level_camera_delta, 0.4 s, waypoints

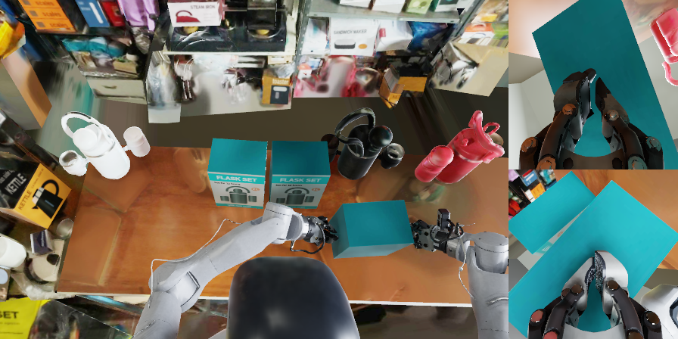R 459 1035 344, -67 56 48, 12 72 -68, 0. L 245 1041 334, 77 64 8, 26 -43 87, 0. Camera 1210, 0 88 47, 100 0 0

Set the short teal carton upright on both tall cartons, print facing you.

R453424486538482495500 L475417484537511498500
